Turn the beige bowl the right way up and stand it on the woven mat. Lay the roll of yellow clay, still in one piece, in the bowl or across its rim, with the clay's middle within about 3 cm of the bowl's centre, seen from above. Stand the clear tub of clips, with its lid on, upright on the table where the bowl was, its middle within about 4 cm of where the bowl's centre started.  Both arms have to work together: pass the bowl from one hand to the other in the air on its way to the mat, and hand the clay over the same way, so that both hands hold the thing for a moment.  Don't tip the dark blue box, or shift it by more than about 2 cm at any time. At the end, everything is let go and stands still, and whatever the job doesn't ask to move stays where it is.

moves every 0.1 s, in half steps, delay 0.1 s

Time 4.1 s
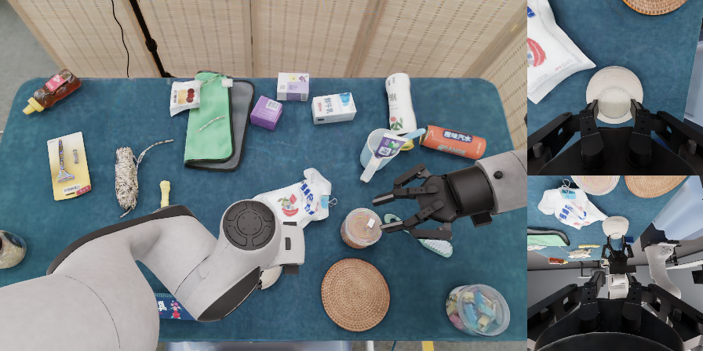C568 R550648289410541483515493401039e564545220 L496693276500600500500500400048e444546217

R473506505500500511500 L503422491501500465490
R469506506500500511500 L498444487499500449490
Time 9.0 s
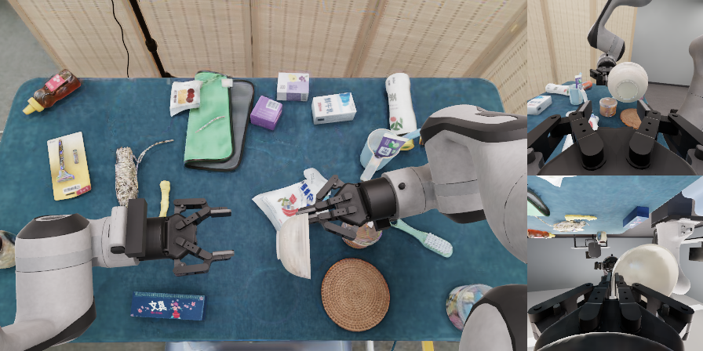C568 R517657290403515479521496402005e556553236 L485657285598513512514489402067e428545217

R532528475499500460496 L459522546472468529492
R533528477499500460496 L459520546472468529500
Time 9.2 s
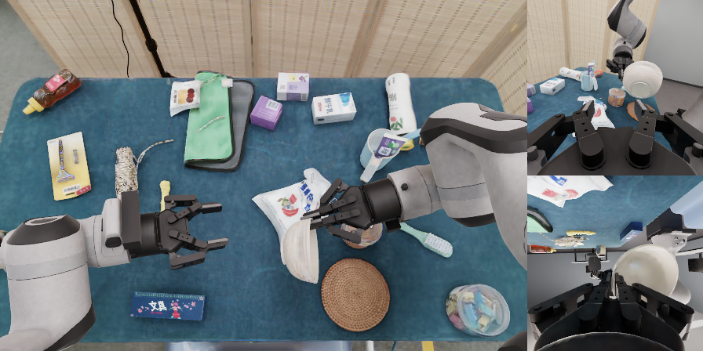C568 R520660288407529479520493402005e557549229 L480659289594525521527481406060e428543210

R531526480500498459496 L461518543472470529495
R531526477500498459496 L461518543472470529500
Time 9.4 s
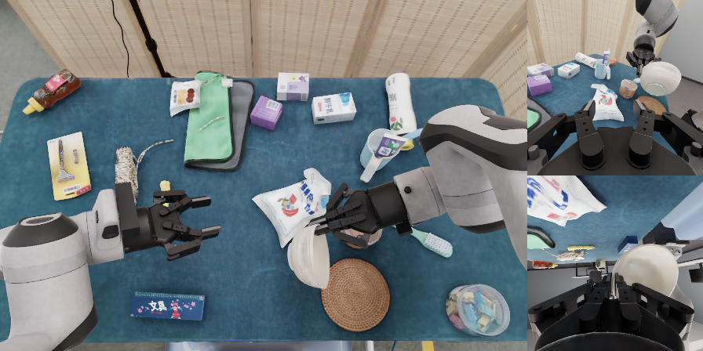C568 R524663286412543479519490402005e557546223 L475661294588538529540475412057e429542206

R533528477499498460496 L459520546472468529495
R533528477499500460496 L460520545471468528500
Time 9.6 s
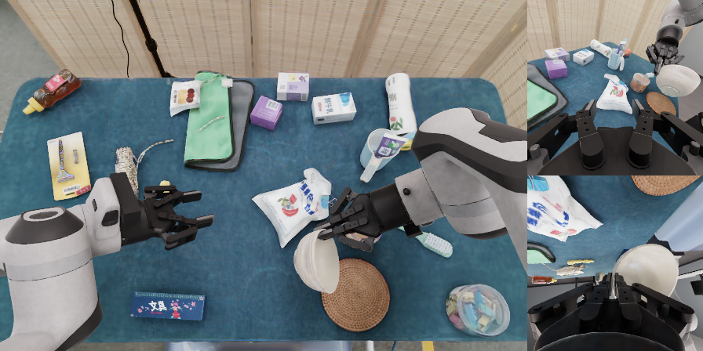C568 R527666284420555478518487402005e558544217 L470663299579550534553471420054e430541203

R533528479500500459496 L460520542471470528495
R531526480500498459496 L458522538471472530500
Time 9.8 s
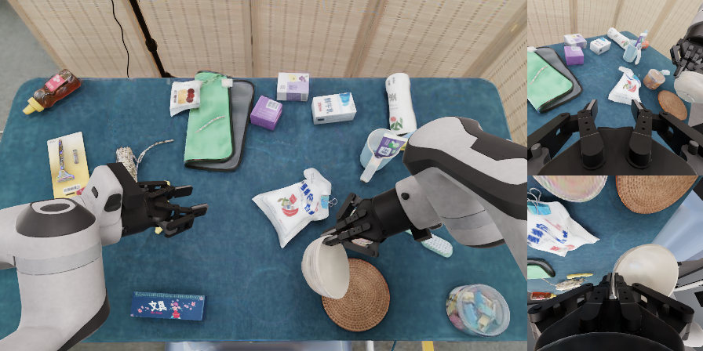C568 R531669282428566478515484402005e559543212 L465665303569562537565469430051e431541202

R533526477499498460496 L457526531471470530500
R536528479499498460496 L457530522470470529500
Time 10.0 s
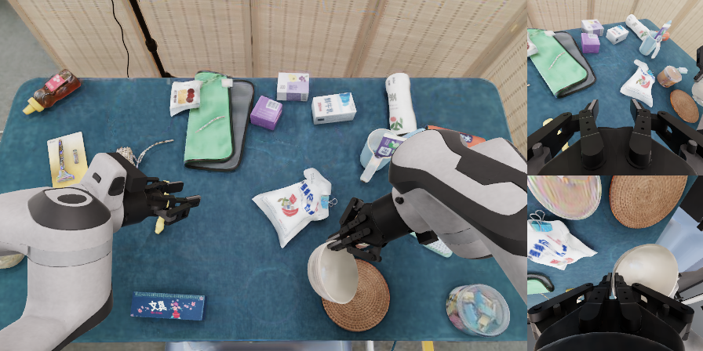C568 R534672280439576478513482403005e559542207 L460668307558573537575470441049e432541203

R536528479500498459496 L455534507470470529500
R533526479500498459496 L452536498471470530500
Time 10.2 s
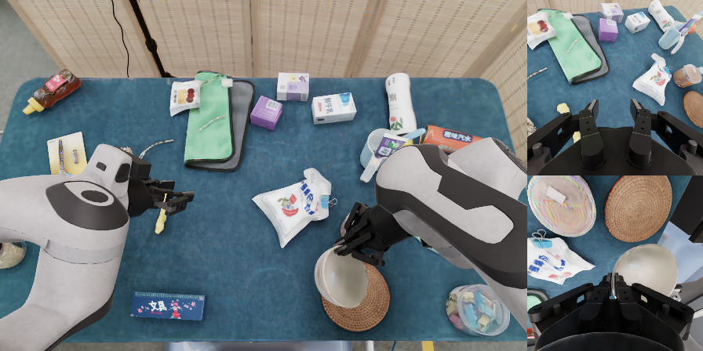C568 R538675278451584477511480403005e560541204 L456671308546582535584473453049e433542205

R533526479500500459496 L453538488471470530500
R536526479500500459496 L451540481470470529500
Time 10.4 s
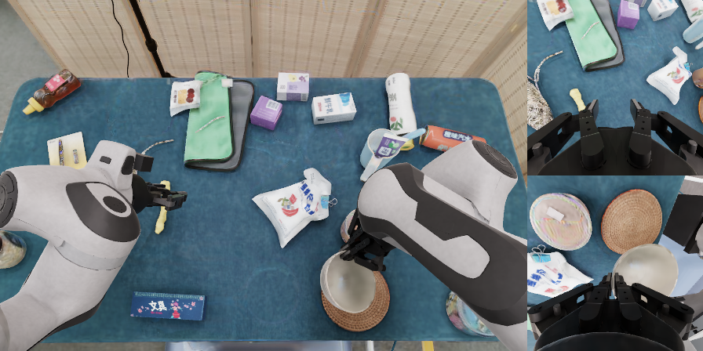C568 R542678276464590477508479403005e560541202 L451674308533590530591478466049e433542207

R538526481500498459496 L444542480470468532500
R536524482500498459496 L442544480468466533500
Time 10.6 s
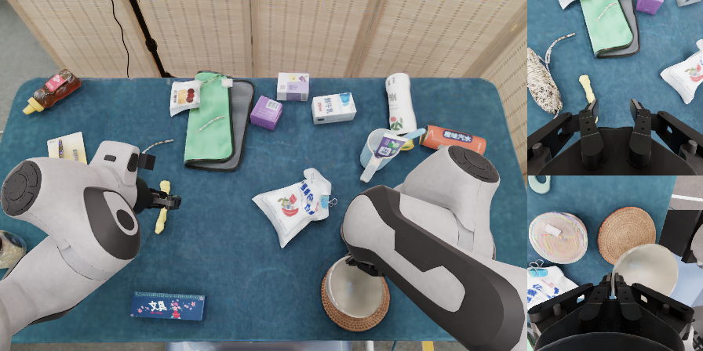C568 R545681274478595477505477403005e559541200 L446678306522595524596484476049e433542209

R531532485501500467496 L450570483472468532500
R525544488501500473496 L454594484474472527500
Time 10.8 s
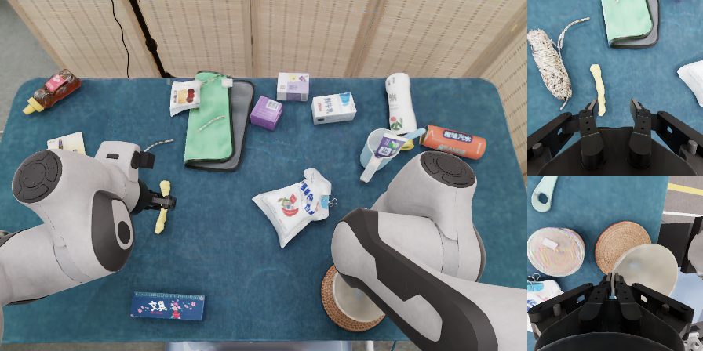C568 R548683272491597477502477403004e558541201 L442682304512598517599490487049e432543212

R515548495500498486496 L470596494485482519500e492532592
R507544501501498493496 L490574504496494507500
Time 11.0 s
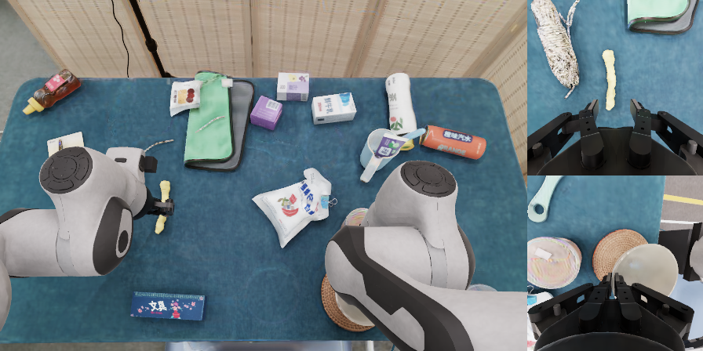C568 R551688270498597477500477403004e557541204 L437692302502600509600499496049e431546219

R502520504 L503524506
R501506501
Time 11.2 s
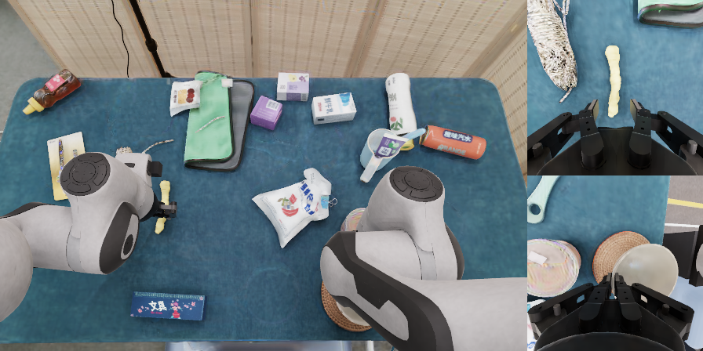C568 R551692271500597477500477403004e555542208 L437698303500600508600500497049e431548226

hold
hold
